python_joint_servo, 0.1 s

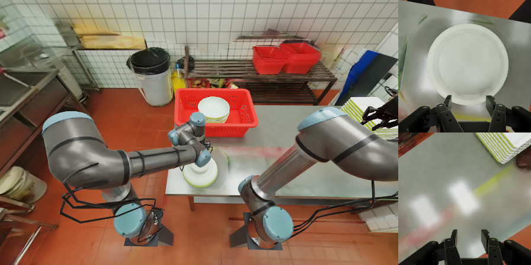R joints 25 -70 64 -85 -85 -212, 412 -813 352, 8 2 -100, -54 -84 -7, 47. L joints 39 -85 121 -126 -90 -60, 392 30 102, 0 0 -100, -17 99 0, 65. Camera -112 10 932, 63 2 -78, 2 -100 -1
right.servo_j([0.435, -1.220, 1.113, -1.476, -1.482, -3.705])
right.gripper.move(0.047)
left.servo_j([0.687, -1.480, 2.105, -2.201, -1.574, -1.048])
left.gripper.move(0.065)

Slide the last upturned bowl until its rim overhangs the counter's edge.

left.servo_j([0.676, -1.462, 2.144, -2.258, -1.576, -1.063])
